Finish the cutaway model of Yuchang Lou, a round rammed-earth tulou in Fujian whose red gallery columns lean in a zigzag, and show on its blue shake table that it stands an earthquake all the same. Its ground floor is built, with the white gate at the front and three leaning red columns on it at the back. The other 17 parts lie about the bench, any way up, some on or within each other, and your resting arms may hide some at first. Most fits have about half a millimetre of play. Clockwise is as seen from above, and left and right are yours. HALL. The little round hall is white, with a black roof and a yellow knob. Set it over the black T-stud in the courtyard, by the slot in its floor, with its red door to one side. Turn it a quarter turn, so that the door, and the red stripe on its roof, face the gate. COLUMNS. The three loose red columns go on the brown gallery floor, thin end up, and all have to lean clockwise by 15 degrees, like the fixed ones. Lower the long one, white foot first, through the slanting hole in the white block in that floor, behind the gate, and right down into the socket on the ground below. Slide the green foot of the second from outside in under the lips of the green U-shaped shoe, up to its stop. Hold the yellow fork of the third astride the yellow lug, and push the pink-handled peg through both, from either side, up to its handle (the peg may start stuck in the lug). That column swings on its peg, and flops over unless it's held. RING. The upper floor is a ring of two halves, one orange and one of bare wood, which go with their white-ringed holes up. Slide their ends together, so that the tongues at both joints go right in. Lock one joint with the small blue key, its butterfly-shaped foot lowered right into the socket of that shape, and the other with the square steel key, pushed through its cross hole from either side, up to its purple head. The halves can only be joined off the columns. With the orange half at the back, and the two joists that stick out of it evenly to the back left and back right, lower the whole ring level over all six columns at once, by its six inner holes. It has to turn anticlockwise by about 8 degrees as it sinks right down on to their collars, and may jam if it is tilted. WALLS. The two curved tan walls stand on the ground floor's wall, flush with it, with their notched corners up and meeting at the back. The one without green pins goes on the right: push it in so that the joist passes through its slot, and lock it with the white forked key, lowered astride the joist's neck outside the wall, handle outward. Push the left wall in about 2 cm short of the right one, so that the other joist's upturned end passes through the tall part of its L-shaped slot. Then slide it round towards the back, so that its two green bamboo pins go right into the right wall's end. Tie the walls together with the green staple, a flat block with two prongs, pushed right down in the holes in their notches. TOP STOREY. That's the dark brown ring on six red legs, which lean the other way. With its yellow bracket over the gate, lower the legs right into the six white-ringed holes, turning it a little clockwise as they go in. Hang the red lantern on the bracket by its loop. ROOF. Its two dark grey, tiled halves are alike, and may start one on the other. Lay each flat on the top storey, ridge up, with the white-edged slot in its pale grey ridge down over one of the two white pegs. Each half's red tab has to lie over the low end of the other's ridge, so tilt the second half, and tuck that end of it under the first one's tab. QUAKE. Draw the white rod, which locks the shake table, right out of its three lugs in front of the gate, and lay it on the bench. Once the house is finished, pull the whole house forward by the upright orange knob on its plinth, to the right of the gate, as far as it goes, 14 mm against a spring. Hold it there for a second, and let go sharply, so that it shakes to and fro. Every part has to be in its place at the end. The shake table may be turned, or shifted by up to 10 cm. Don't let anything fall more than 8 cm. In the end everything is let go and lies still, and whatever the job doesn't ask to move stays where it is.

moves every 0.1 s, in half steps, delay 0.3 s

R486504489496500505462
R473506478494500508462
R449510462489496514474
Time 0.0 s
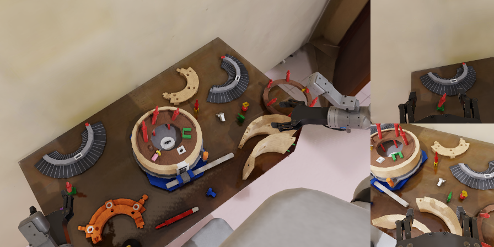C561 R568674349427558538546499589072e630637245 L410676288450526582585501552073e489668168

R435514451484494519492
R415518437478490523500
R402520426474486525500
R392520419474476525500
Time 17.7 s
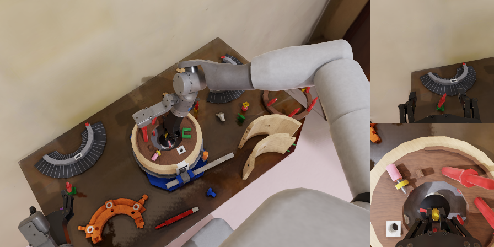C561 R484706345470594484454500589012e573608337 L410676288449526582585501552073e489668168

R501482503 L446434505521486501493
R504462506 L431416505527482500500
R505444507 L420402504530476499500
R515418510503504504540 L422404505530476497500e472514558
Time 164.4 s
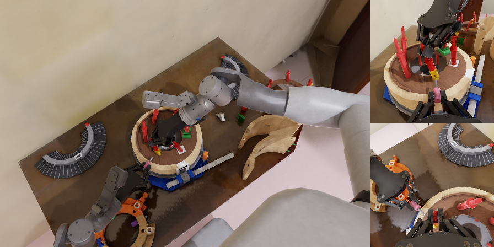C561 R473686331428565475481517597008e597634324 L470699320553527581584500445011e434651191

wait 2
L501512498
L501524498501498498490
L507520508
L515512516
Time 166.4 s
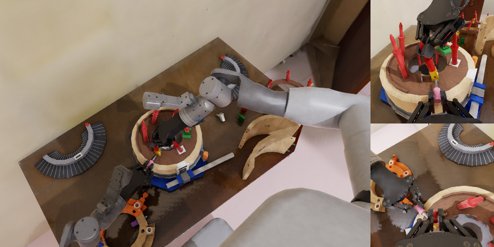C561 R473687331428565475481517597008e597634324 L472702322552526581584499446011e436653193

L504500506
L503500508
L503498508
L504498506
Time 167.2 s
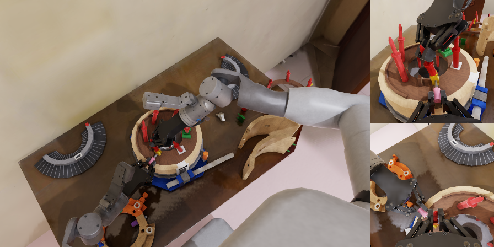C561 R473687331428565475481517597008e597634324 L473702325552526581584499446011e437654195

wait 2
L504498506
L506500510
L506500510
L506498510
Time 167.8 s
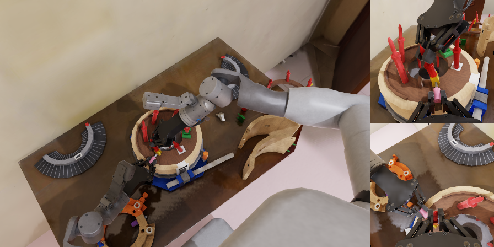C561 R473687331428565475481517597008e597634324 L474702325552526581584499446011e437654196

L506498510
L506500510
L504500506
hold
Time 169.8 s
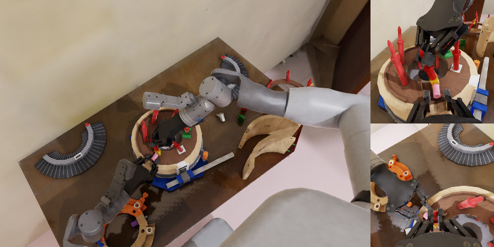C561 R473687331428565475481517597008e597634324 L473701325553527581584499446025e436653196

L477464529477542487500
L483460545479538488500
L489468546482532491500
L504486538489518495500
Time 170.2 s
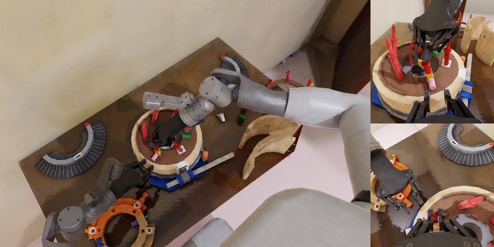C561 R473687331428565475481517597008e597634324 L471697321568530567573488432025e433649200

L515498534496506498500
L514504513
L505500504
L497498501
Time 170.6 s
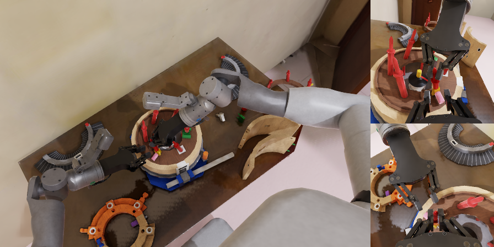C561 R473687331428565475481517597008e597634324 L471692328581532550557476422025e434644221

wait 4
L506502505
L513504511501498503500
L520506514
L526508510
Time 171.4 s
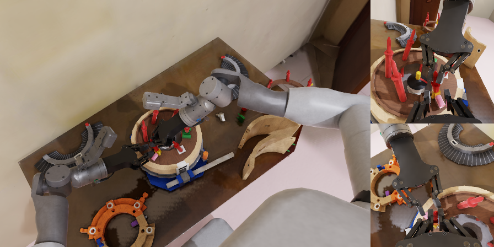C561 R473687331428565475481517597008e597634324 L472693329581532549557476421025e435644223

L522510509
L516508508
L509504504
L504502500
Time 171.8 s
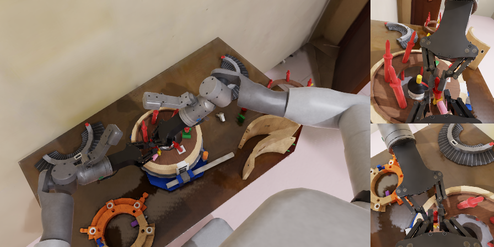C561 R473687331428565475481517597008e597634324 L475694332581533549557477421025e436644224

L503504499498500499475
L503502499498500499475e496494503
L502502501500500500485
L500504500499500502485
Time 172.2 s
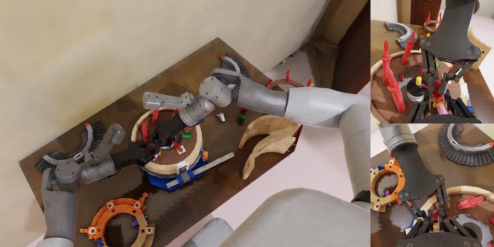C561 R473687331428565475482517597008e597634324 L477694333581533549557477421021e437645225

L500502500500500500485
hold
hold
hold
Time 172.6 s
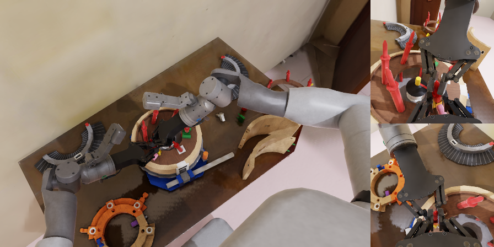C561 R473687331428565475482517597008e597634324 L477694333581533549557477421016e436644225

hold
R500498500498500499516
R500498500498500499516
R499500502500500500513
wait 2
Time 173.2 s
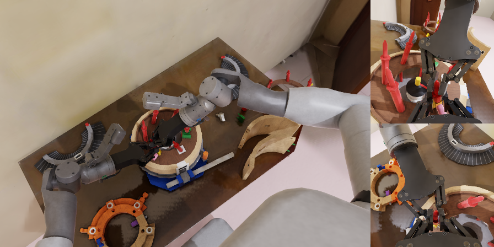C561 R473687331428565475481517597014e597634324 L477694333581532549557477421016e436644225

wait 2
R505494503
R512490503
R525476508
R535466510
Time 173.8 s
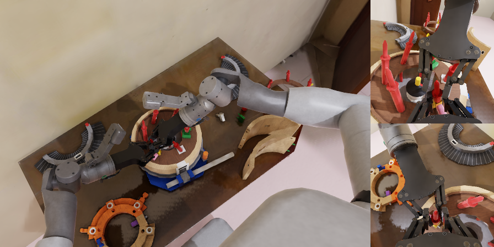C561 R473687331428565475482517597022e597633324 L477694333581532549557477421016e436644226

R540462513501498498524
R540464508501496498524
R528466489505490498516
R515474469508484497500
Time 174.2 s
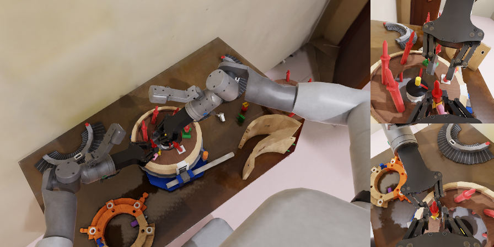C561 R479682333429565475481517597026e601630324 L477694333581532549557477421016e436644226

R497484441512476494500
R486492424513470491500
R472494393516460490500
R464498376520454490500
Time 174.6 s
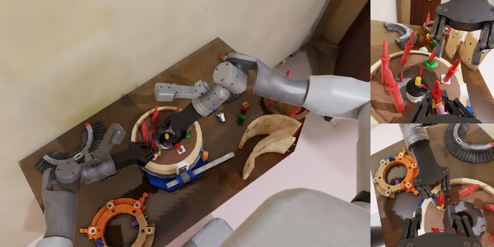C561 R483677330433568471473514595046e604626325 L477694333581532549557477421016e436644226

R461510365521452488500e406524519
R461520365519452487500e393524515
R465540374516456490500
R471558390516458490500
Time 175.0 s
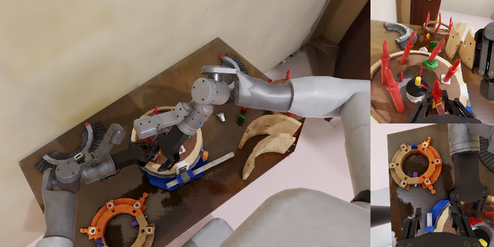C561 R478678309448578464449505586046e592627329 L477694333581532549557477421016e436644226

R477582409514466489500
R478596421513470491500
R484600437510476494500
R488592447507482495500
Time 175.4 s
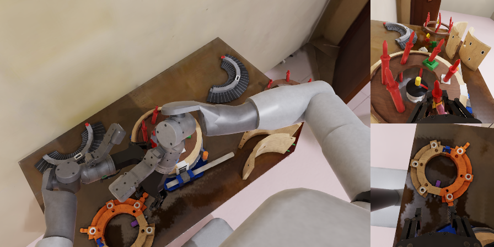C561 R472688285466586462425500566046e572631330 L477694333581532549557477421016e436644226

R492580461505488494500
R492570465503492495500
R493552477e484532472
R495540482500498500500e493528477
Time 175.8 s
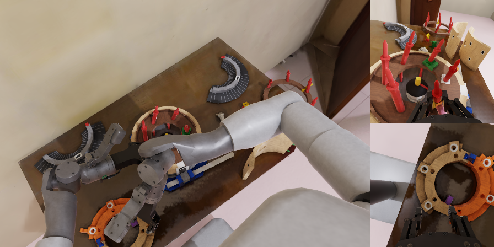C561 R468706273476590464416499554046e558636325 L477694333581532549557477421016e436644226

R499520488
R500506496
hold
hold
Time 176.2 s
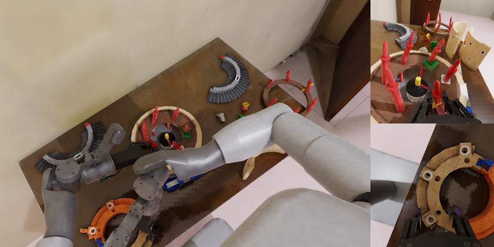C561 R466716269478591464414499551046e554641321 L477694333581532549557477421016e436644226

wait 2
R499514493
R495526487
R495536482
R493540483
R495532487
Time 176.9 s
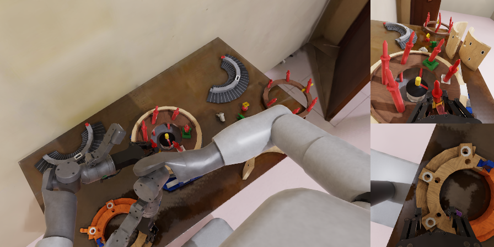C561 R466718268478591464414499551046e554642320 L477694333581532549557477421016e436644226

R496524489
R498512495
R502504496
R501500498500498500465
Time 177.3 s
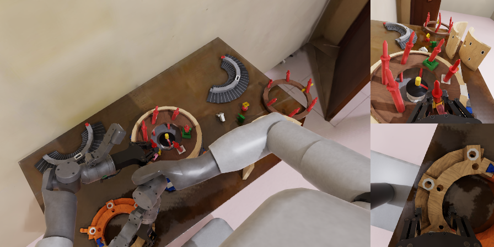C561 R464724265478591464414499551046e552645317 L477694333581532549557477421016e436644226

R500500500500498500465
R500500500500500500476
R500500500501500498488
R500500500501500498488
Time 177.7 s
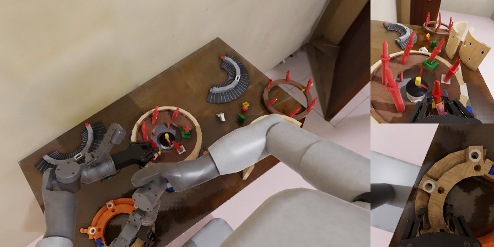C561 R464725265478591464414499551030e551645316 L477694333581532549557477421016e436644226

R499500502500500500488
R499488502
R500476500
R498466499
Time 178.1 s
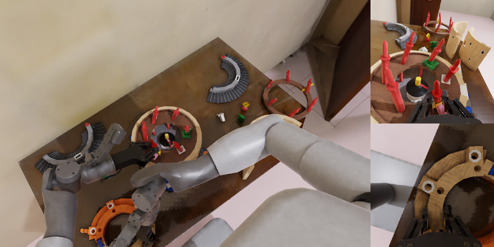C561 R464726265478591464414500551024e551645316 L477694333581532549557477421016e436644226

R496462498
R496474498
R496488498
R498496499
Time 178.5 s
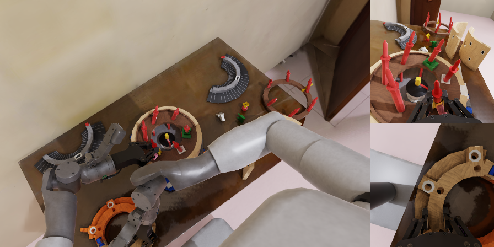C561 R465722265479591464414500551024e551644317 L477694333581532549557477421016e436644226

R498496499
R496496498
R496496498
hold
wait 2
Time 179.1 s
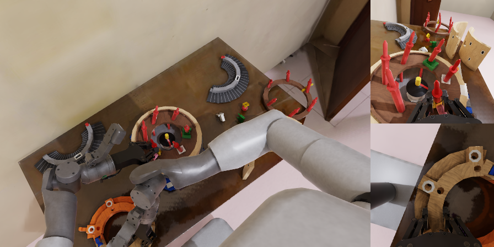C561 R465720265479591464414500551024e552643318 L477694333581532549557477421016e436644226

R516492499
R532484498497498501490
R552466503497496501490
R564452506
R570434512498496499490
R571422519
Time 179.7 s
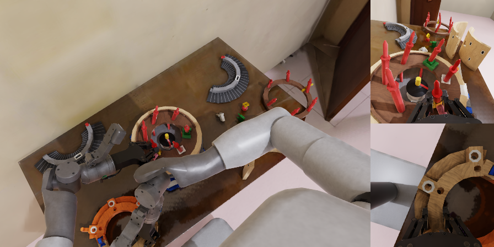C561 R469717265479590463413500550024e556642320 L477694333581532549557477421016e436644226

R567416526
R565414527
R564412529500498500490
R560412531
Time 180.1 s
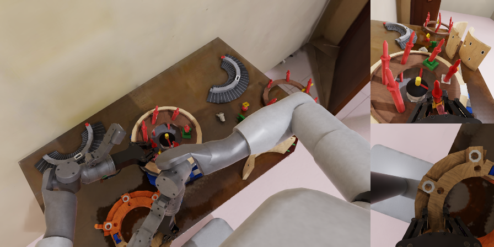C561 R483703267480590461412502548024e568636327 L477694333581532549557477421016e436644226

R558414537502502501490
R557414539503504499490
R551420542503508499490
R543428545502510501490
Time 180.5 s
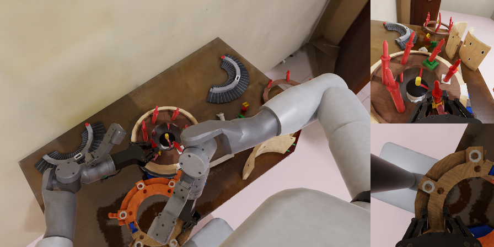C561 R497685272481590460412503547024e581626332 L477694333581532549557477421016e436644226

R531448551502514501490
R520464554502516501490e552448494
R505482569500520500490e541456493
R490496584502522501490
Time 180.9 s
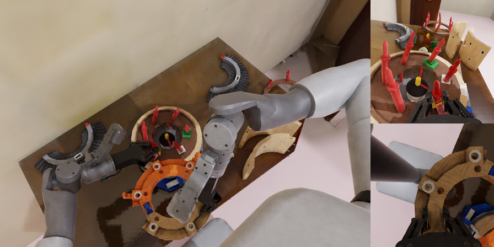C561 R507670280480590461415504552024e594616332 L477694333581532549557477421016e436644226

R480496601501520503490
R478488609498516504490
R477484616498512504490
R477482616500510504490
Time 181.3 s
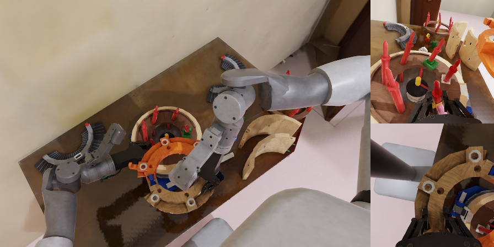C561 R507666294475590464422503562024e602609331 L477694333581532549557477421016e436644226

R474492610502508505490
R473502602503506504490
R473524583505506498490e466490515
R472542567506508496490e464490514
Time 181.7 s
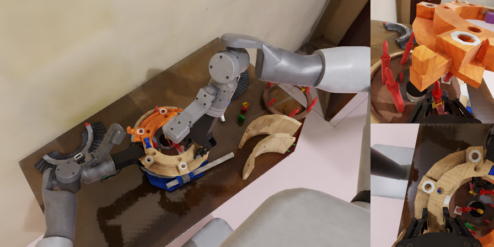C561 R503663315470589465426502567024e602607331 L477694333581532549557477421016e436644226

R481550544506504496490
R486552533506500496490
R496546518502492496490
R505542509499488497490
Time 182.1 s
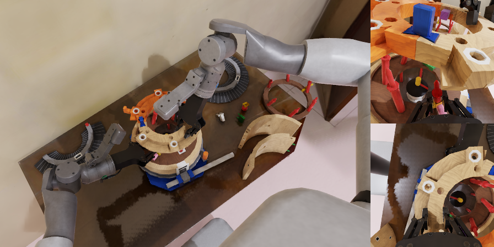C561 R497669331469590469429499570024e596607334 L477694333581532549557477421016e436644226

R506524505501494498490
R505512504e499490502
R503504504e499488502
R503502504
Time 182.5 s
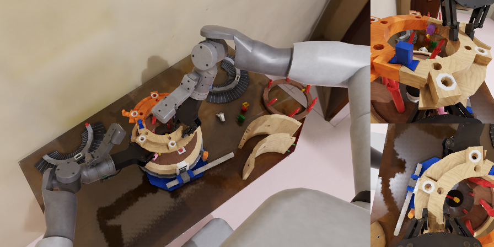C561 R496676334472591469425499566024e592608335 L477694333581532549557477421016e436644226

R503500504
R501502503
hold
hold
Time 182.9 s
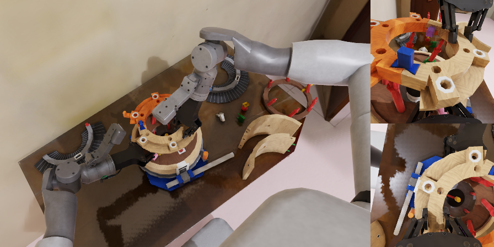C561 R497677334472591469425499566024e592607335 L477694333581532549557477421016e436644226

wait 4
R502502501499498502490
R502506501
R503508504498498499490
R504508502
R502510501500496500490e496482503
R502510501e496480505
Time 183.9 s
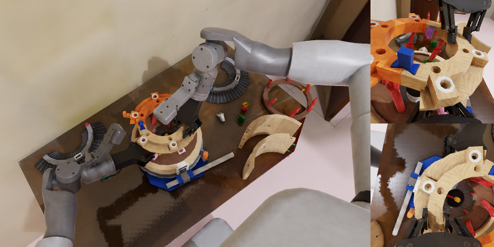C561 R497678334472591469424499565024e592607335 L477694333581532549557477421016e436644226

R504506506501496498490
R501506503
R502506501500498500490
R502506501500496500490
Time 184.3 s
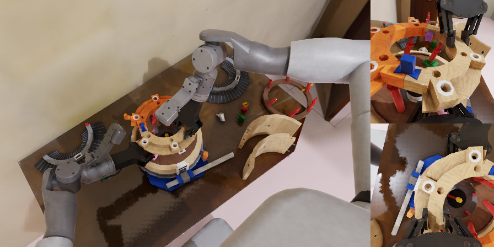C561 R497680335473591468423499563024e591605335 L477694333581532549557477421016e436644226

R501506503e496488503
R502504501e497488501
hold
hold
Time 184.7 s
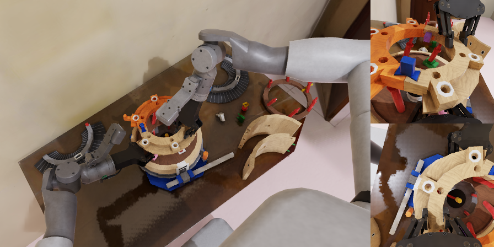C561 R497681335473591467421499562024e590605336 L477694333581532549557477421016e436644226

hold
L500500500500500500516
L500500500500500500516
L500500500500500500513
hold
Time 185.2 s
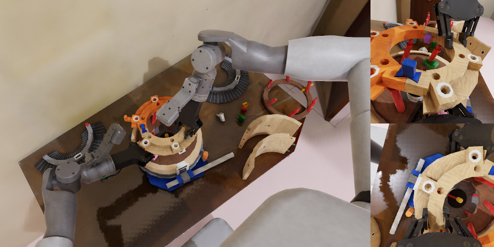C561 R497681335474591467421499561024e590604336 L477694333581532549557477421017e436644226

hold
hold
hold
L495498497
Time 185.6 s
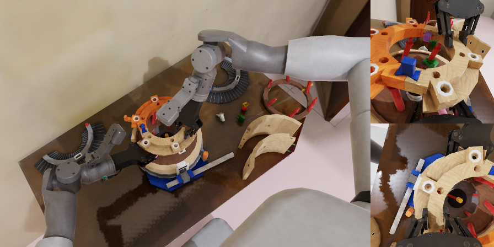C561 R497681335474591467421499561024e590604336 L477695332581533549557477421031e436644225

L486498491
L473500482
L464498478
L459498476
L454500476
L454500476
L454498476
